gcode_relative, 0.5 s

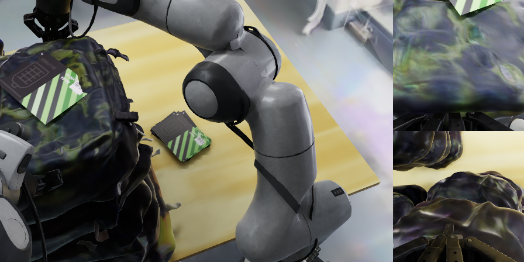R 721 -169 577, 12 35 -93, -46 -81 -36, 0. L 374 63 590, 29 -41 -86, -51 -83 22, 0. Camera -77 119 1252, 41 -43 -81, -72 -69 0

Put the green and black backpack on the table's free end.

T1 G91 G1 X-34.4 Y-52.0 Z4.1 A1.0 B1.1 C-4.1 S0.2
T2 G91 G1 X-4.4 Y-38.8 Z0.5 A0.0 B-0.1 C-4.7 S0.1
